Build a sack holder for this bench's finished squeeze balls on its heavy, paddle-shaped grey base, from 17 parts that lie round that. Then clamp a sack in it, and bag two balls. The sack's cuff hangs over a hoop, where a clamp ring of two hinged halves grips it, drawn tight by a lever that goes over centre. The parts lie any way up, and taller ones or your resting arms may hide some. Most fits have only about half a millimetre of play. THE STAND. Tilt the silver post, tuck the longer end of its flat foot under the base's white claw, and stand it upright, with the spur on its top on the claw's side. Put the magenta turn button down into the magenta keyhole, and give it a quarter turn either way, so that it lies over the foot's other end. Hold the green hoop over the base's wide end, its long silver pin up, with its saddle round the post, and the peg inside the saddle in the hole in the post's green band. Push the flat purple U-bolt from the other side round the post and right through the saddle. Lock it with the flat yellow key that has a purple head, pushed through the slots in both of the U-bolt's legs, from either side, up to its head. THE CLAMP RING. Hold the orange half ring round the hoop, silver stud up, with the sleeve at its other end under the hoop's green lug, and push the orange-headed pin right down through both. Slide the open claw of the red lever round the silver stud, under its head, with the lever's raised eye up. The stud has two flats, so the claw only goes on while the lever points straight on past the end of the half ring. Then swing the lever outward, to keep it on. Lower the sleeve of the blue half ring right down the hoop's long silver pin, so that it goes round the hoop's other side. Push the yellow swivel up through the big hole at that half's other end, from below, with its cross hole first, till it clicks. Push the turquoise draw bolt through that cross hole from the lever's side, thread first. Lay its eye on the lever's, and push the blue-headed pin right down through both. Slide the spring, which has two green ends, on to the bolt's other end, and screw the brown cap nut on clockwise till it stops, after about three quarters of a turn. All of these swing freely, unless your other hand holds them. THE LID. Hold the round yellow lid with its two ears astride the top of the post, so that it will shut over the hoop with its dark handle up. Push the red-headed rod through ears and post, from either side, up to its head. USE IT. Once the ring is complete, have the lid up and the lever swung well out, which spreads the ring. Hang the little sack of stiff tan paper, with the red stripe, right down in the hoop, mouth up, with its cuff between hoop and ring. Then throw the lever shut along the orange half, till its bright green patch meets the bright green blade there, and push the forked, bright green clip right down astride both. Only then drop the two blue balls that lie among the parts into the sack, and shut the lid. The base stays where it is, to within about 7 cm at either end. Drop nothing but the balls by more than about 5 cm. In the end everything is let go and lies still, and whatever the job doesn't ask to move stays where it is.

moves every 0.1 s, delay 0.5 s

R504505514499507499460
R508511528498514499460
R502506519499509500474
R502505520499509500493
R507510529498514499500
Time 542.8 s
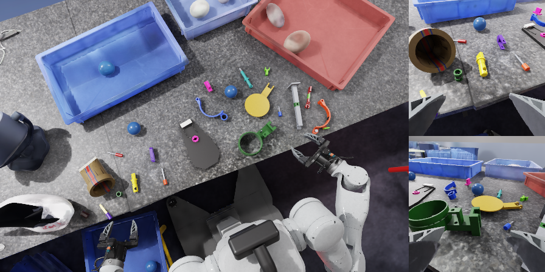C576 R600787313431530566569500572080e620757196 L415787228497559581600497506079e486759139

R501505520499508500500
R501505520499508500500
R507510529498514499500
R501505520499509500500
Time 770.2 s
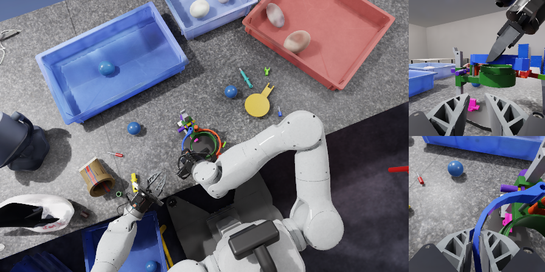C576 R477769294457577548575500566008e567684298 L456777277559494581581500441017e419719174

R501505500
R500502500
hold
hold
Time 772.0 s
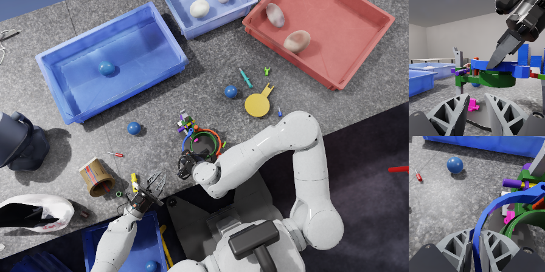C576 R477773294457577548575500566008e565687299 L456777277559494581581500441017e419719174

R500505500
R500505500
R500505500
R500506500
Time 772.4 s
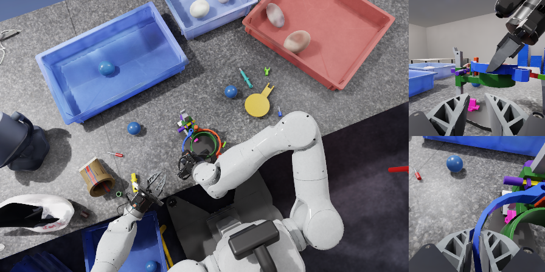C576 R477775294457577548575501566008e565687299 L456777277559494581581500441017e419719174

R500506500
R500506500
R500505499
R501504499
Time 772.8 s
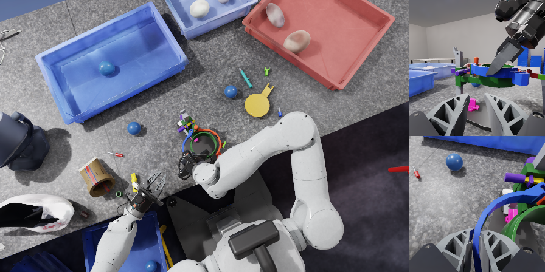C576 R477776294457577548575500566008e564688299 L456777277559494581581500441017e419719174

R501503499
R502503499
R502503499
R501503499
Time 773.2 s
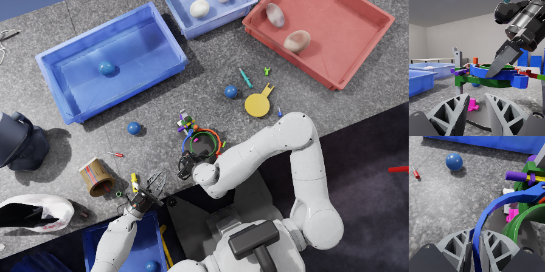C576 R477777294457576548575500566008e564689299 L456777277559494581581500441017e419719174

R501503499
R502503499
R502503499
R501503499
R501503499
R502503499
R502503499
R502499498498499498494
R502495498497499497494
R501496499
R500499499
R500501499
R500502499
R500503499
R500504499
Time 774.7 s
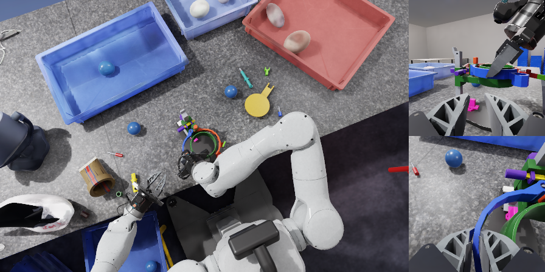C576 R477777294459579546575500567008e564689299 L456777277559494581581500441017e419719174

R500504499
R500503499
R500502499
hold
hold
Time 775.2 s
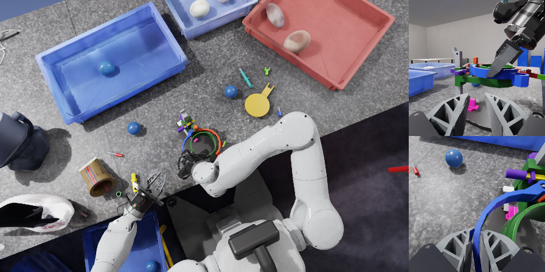C576 R477777294459579546575500567008e564689299 L456777277559494581581500441017e419719174

hold
hold
R500501499
R500502499
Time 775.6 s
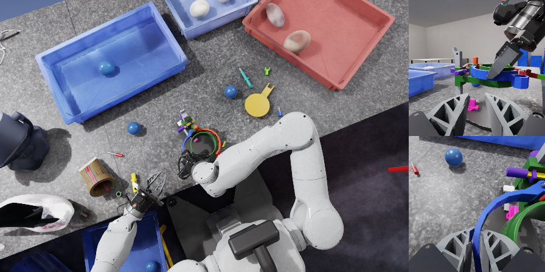C576 R477778294459579546575500567008e564689299 L456777277559494581581500441017e419719174

R500502499
R500502499
R500502500
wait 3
L498502497499499501500e501498495
L491507488497498504500e503496486
L481514476494497508500e506491476
L470520465491496512500e509485469
L463523455488496515500e512477466
L457523447484496519500e515468467
L453520442482498522500e516460472
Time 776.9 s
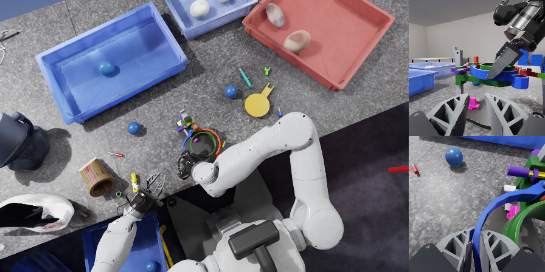C576 R477779294459579546574500567008e564690299 L454779275558497581581502442017e420717171

L452515440481500523500e516455481
L455509444481502523500e515455490
L460503452482504521500e513459497
L470499465485504516500e509468501
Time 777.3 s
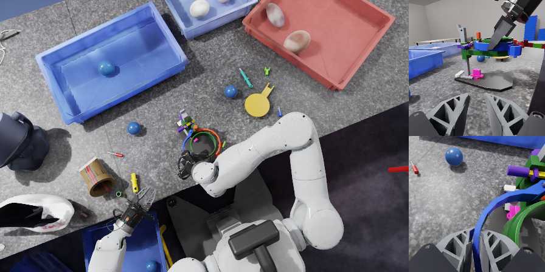C576 R477779294459579546574500567008e564690299 L440788257551524582583510445017e425709159

L483497480491503509500e506480503
L495498493497501503500e502492502
hold
hold
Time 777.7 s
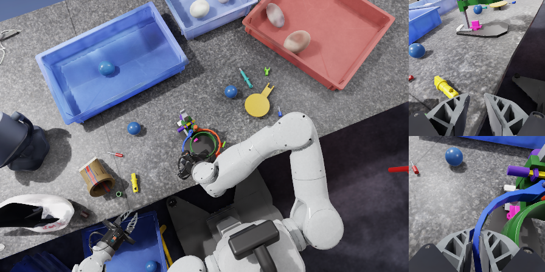C576 R477779294459579546574500567008e564690299 L420793233539561569576521439017e430693153

hold
hold
L495500494497501503500e501495501
L481498479491504510500e505481505
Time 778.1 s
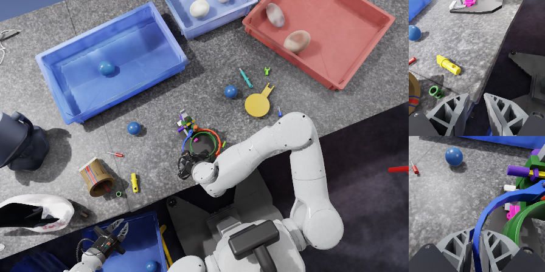C576 R477779294459579546574500567008e564690299 L416792228535569563573522435017e432686153

L464491464483508519500e510464513
L449481456475512527500e514451525
L441469461470518532500e517445539
L441460476468524533500e517448554
L448458498469527531500e516457563
L460463516473528526500e515469564
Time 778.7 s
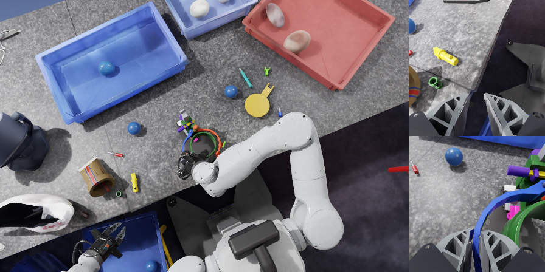C576 R477779294459579546574500567008e564690299 L408791219528581551566523428017e435678157

L475473527479525519500e512481555
L488487522487516510500e507491536
L498497511495507503500e502498515
hold
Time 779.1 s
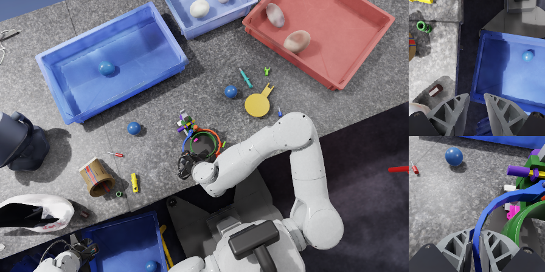C576 R477779294459579546574500567008e564690299 L383776207490599505530508405017e441660174

hold
hold
hold
L498498504499502501500e501499504
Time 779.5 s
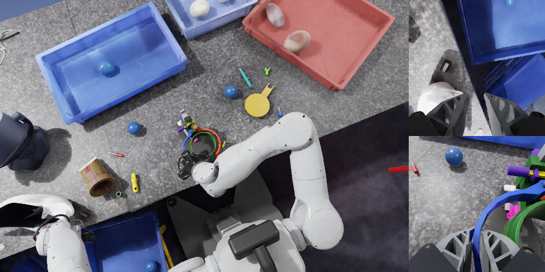C576 R477779294459579546574500567008e564690299 L376769215472595490506491401017e445653190

L495495514494509505500e504498517
L493492530488518510500e508497535
L498496550484527512500e512499552
L509506569481535512500e515506565
L526522583480541511500e519515572
L548542590481544507500e522524573
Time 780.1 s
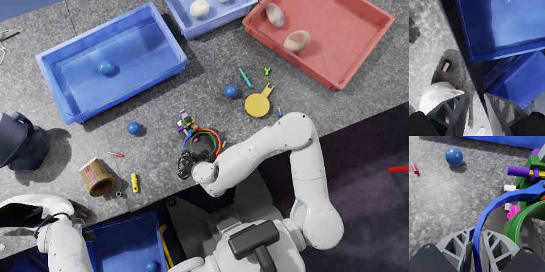C576 R477779294459579546574500567008e564690299 L375768217468594488501487401017e446653196

L571561586482545501500e524532569
L587571572484543497500e524537560
L592571552487537494500e523536548
L581559532491528493500e519530535
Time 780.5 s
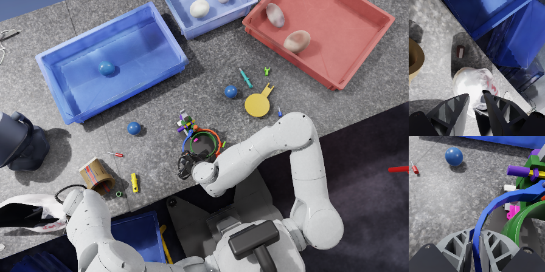C576 R477779294459579546574500567008e564690299 L376768244443581487462460417017e453655217

L553538515495517495500e512520520
L522516504497507498500e505508508
L504504500
hold
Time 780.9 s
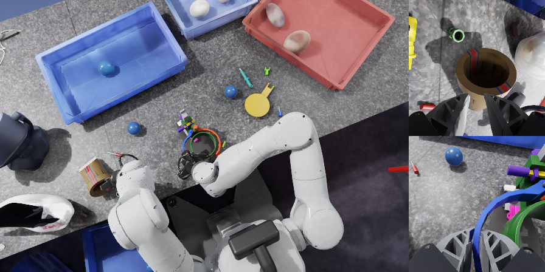C576 R477779294459579546574500567008e564690299 L408793274441581506424447464017e461666240

hold
hold
L497504498500500500506
L496509496500500500506
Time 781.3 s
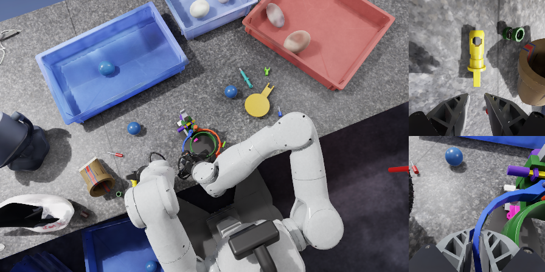C576 R477779294459579546574500567008e564690299 L421803278446584510417449479017e465673248

L495511495
L495510496
L496508497
L496507499
L496507500501499499500
L495506501
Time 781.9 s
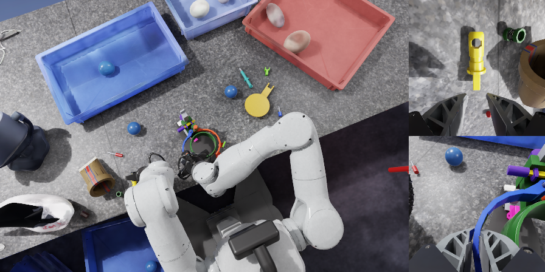C576 R477779294459579546574500567008e564690299 L420805277446583510417449479022e465674248

L495505500
L496505500
L497505500
L497505500
